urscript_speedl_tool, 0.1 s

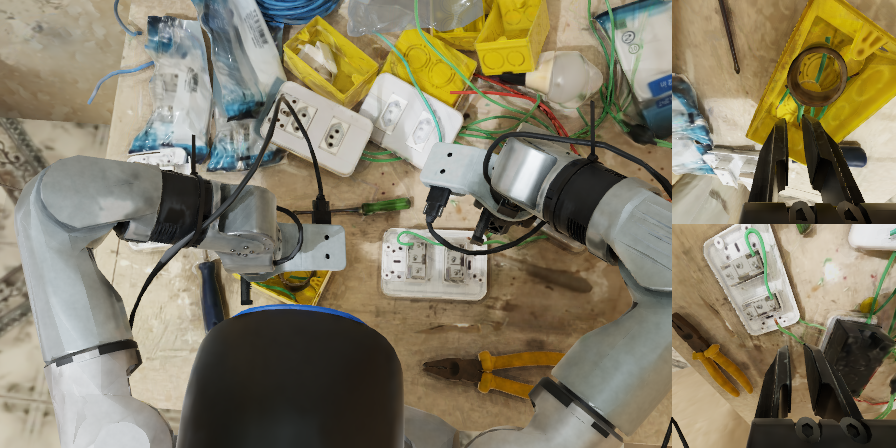R 174 791 250, 0 100 -1, 41 1 91, 12. L -82 841 224, -1 98 17, 4 17 -98, 10. Camera 883, 0 95 30, 100 0 0

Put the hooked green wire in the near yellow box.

speedl(in_tool([0.000, 0.000, 0.000, 0.00, 0.00, 0.00]), a=5) # right
rq_move(222) # right
speedl(in_tool([-0.001, -0.019, -0.100, 0.00, 0.00, 0.00]), a=5) # left
rq_move(225) # left
